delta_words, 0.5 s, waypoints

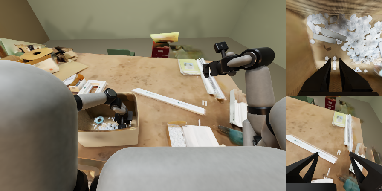R 366 315 492, 12 65 75, 98 -21 2, 89. L -114 624 348, 0 100 -9, -100 0 -4, 22. Base. Camera 659, 0 72 70, 100 0 0

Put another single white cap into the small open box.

R right 0 tipaway 0 L left 1 down 9 away 3 tipaway 0 open 1 B500500500
